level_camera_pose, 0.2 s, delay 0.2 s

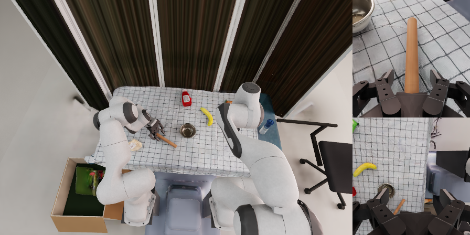R 281 938 477, -1 100 -1, -5 -1 -100, 85. L -137 1416 637, 54 76 -37, -56 0 -83, 62. Camera 1440, -1 87 50, 100 1 0
R570734369499600499495499400085 L466854409554576463444500417062

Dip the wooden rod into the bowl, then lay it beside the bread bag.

L466854409554576463444500417018
